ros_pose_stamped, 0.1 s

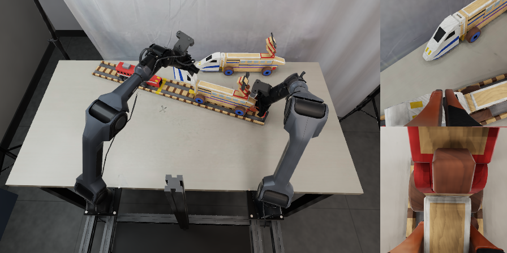R 412 -294 56, 17 47 -86, 94 -33 0, 31. L 505 -9 227, 61 -37 -70, -60 -79 -10, 2. Camera -192 -49 903, 50 3 -86, 3 -100 -2
right_pose: {position: {x: 0.4120, y: -0.2938, z: 0.0558}, orientation: {x: -0.787, y: -0.560, z: -0.213, w: 0.149}}
right_gripper: {position: 0.0311}
left_pose: {position: {x: 0.5046, y: -0.0088, z: 0.2267}, orientation: {x: 0.868, y: -0.313, z: 0.378, w: 0.079}}
left_gripper: {position: 0.0025}

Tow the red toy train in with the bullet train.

right_pose: {position: {x: 0.4120, y: -0.2938, z: 0.0558}, orientation: {x: -0.787, y: -0.559, z: -0.213, w: 0.150}}
right_gripper: {position: 0.0173}
left_pose: {position: {x: 0.4970, y: -0.0147, z: 0.2205}, orientation: {x: 0.867, y: -0.324, z: 0.370, w: 0.085}}
left_gripper: {position: 0.0023}
